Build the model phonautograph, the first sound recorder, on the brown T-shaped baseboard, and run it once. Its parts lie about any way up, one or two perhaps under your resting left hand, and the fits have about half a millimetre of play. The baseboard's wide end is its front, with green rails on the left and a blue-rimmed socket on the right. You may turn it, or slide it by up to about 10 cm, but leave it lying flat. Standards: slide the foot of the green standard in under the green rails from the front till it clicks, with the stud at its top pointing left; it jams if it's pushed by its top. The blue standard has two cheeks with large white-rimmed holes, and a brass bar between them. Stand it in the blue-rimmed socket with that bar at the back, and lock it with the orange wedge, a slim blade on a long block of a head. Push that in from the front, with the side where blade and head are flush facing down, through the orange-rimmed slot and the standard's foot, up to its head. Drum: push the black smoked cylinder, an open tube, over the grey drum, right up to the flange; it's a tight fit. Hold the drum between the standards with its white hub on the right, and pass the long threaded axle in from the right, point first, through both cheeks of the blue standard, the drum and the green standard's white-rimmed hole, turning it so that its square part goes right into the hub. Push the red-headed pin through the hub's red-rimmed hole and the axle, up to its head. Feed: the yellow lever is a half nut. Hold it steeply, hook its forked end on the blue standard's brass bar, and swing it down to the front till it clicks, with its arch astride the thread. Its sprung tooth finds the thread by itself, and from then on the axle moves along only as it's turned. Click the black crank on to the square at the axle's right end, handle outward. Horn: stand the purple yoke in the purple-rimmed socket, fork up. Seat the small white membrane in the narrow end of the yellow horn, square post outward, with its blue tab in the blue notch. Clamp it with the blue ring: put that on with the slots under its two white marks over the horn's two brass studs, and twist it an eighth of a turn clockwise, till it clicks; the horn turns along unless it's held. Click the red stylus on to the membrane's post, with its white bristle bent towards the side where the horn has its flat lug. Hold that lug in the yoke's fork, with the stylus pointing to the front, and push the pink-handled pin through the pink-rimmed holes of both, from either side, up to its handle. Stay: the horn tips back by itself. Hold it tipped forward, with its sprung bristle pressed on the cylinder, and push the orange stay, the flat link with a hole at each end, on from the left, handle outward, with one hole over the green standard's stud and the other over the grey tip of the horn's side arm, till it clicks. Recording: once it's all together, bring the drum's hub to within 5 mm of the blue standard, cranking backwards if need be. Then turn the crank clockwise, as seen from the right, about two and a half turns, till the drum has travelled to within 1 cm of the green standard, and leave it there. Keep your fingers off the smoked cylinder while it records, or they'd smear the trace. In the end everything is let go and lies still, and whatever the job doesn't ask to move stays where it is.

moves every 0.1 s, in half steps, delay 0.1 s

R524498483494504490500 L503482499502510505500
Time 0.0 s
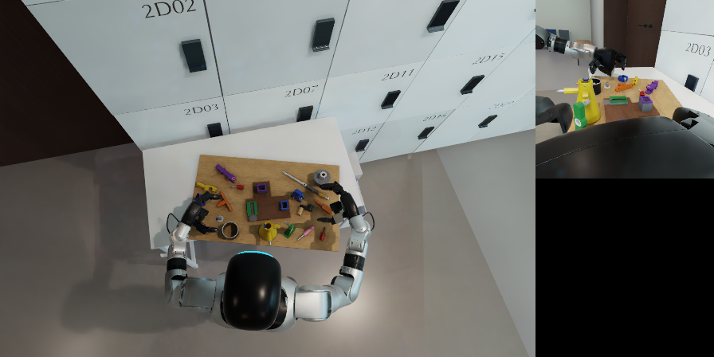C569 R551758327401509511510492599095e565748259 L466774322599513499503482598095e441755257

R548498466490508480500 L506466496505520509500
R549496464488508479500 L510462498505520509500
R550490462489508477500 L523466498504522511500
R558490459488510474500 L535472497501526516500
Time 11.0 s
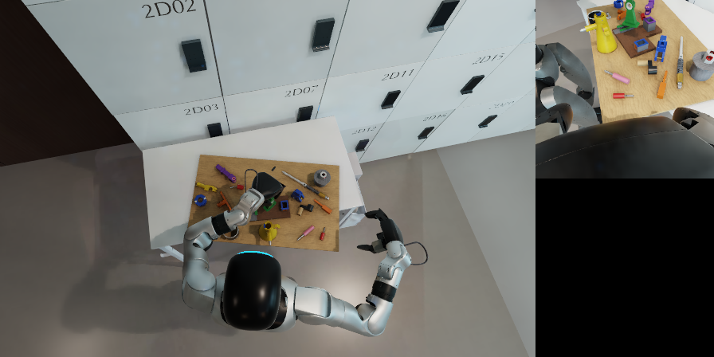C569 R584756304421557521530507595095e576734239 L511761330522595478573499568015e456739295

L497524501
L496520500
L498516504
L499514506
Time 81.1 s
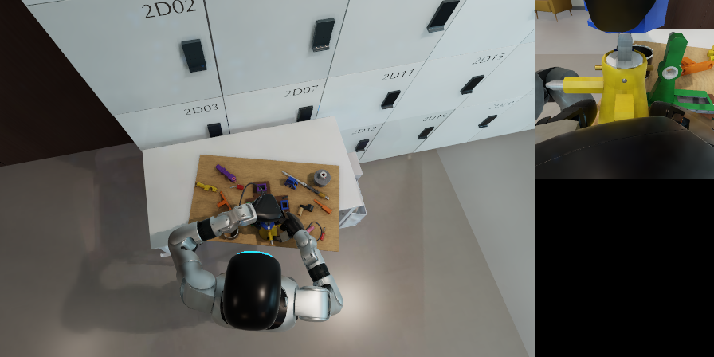C569 R509783311408535482480498598052e555757253 L509761310507595468598500522042e446737292

R500500500500500500507
R500500500500500500506
R500500500500500500506
R500500500500500500505
R500500500500500500505
R500500500500500500505
R500500500500500500505
R500500500500500500505
R500500500500500500505
R521492503500500500505 L497486510495508502490
R540484509500500500505 L494472517490514506490
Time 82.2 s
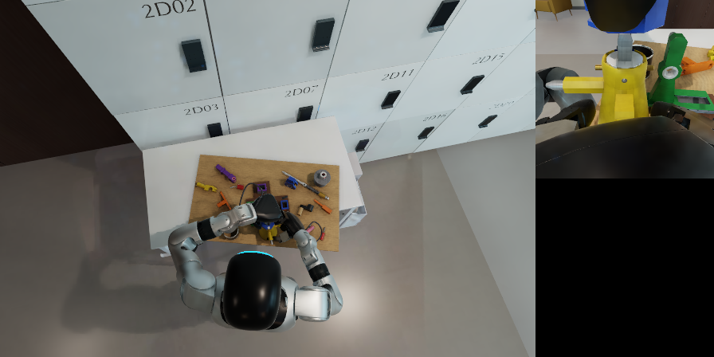C569 R509783311408535482480499598054e555756253 L509760310507595468598500521042e446737293

R548470515501502503505 L492464521486518506490
R544458519504504506505 L492464521486518506490
R537448525505504507505 L489456526481522506490
R535442528508504506505 L489444532480526508490
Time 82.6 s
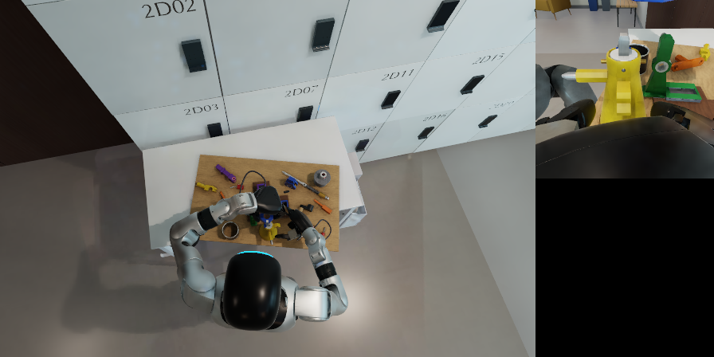C569 R516779313408535483482498598054e558755253 L508754314498593463599506511042e449731297

R534436530509504504505 L487442536479526507490
R534430530511504505505 L486446533479526507490
R532422529513502504505 L490468520485516504490
R531418528514500503505 L494484508491506500490
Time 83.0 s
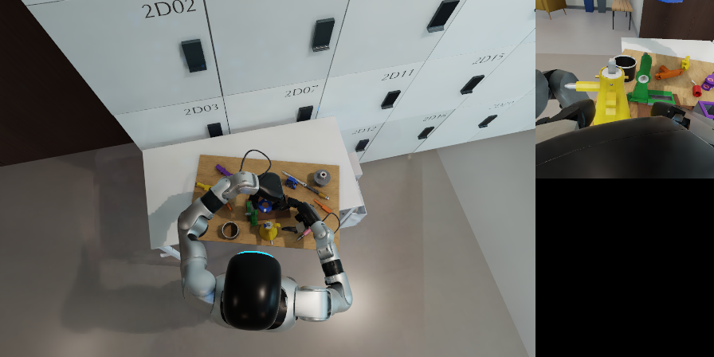C569 R522769318407534487483493598054e561752255 L506745320486588455599513495042e455723302

R524432523513500502505 L496494500
R522430519514498503505 L500494500
R518422518517496502505 L500494500
R518418518518494500505 L500494500
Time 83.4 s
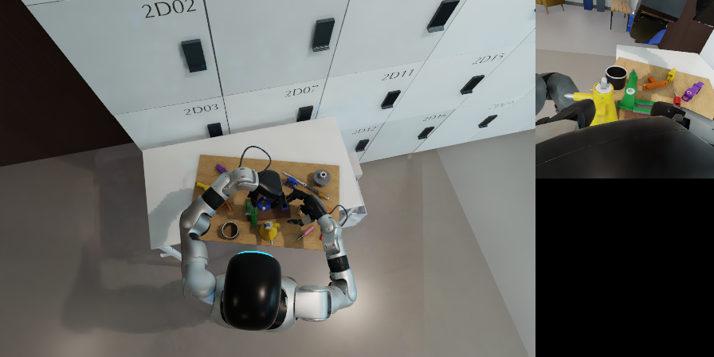C569 R525758321407535488482485597054e564750259 L506745321485587453599514493042e457722303

R514416513518492500505 L501494498
R513412511519492498505 L500496500
R509424509518494500505
R506424505519492498505
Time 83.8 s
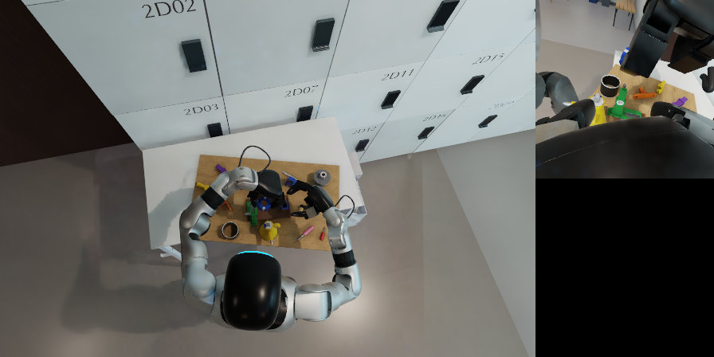C569 R527745324408538488477475594054e567746263 L506744321486587453599513493042e457721303

R504420502521490497505
R504436500518492495505
R502434496518490495505
R498424495521488494505
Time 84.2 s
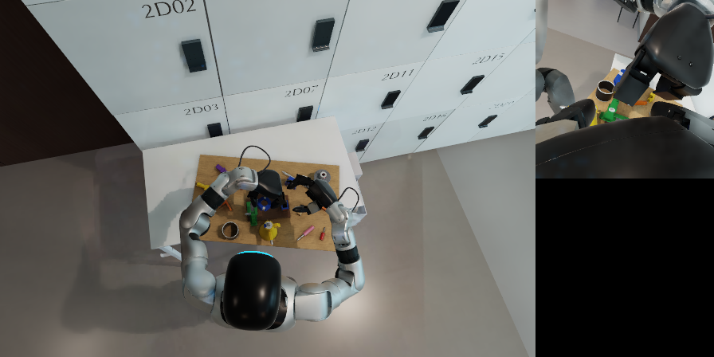C569 R527734324410541486471466589054e568742267 L506744321486587453599512493042e457721303

R500438496518492495505
R495440491519490494505
R494430486522486491505
R496440489520490492505
